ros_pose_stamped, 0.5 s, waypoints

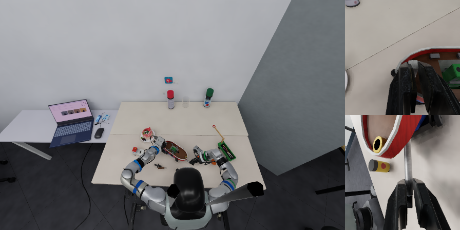R 261 -57 52, -8 79 -60, 60 -45 -67, 9. L 382 124 116, 70 -51 -50, -59 -81 -1, 11. Camera -72 47 1008, 63 2 -78, 0 -100 -3
right_pose: {position: {x: 0.2606, y: -0.0569, z: 0.0516}, orientation: {x: -0.844, y: -0.299, z: -0.107, w: 0.433}}
right_gripper: {position: 0.0092}
left_pose: {position: {x: 0.3824, y: 0.1239, z: 0.1163}, orientation: {x: 0.823, y: -0.270, z: 0.477, w: 0.151}}
left_gripper: {position: 0.0110}

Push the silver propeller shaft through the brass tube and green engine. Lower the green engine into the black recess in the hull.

right_pose: {position: {x: 0.2633, y: -0.0534, z: 0.0525}, orientation: {x: -0.843, y: -0.301, z: -0.111, w: 0.432}}
right_gripper: {position: 0.0000}
left_gripper: {position: 0.0000}
